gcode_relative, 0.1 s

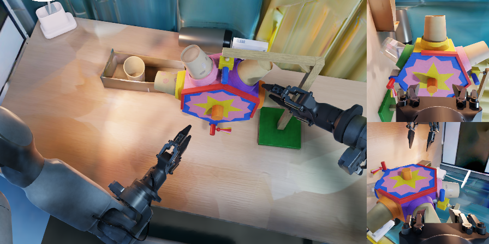R 545 -130 369, 50 75 -42, -4 51 86, 50. L 482 40 206, 91 -42 2, -1 2 100, 70. Camera 120 -13 1089, 40 7 -91, 18 -98 0

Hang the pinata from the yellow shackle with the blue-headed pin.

T1 G91 G1 X0.0 Y0.0 Z0.0 A0.0 B0.0 C0.0 S50.2
T2 G91 G1 X0.0 Y0.0 Z0.0 A0.0 B0.0 C0.0 S70.1
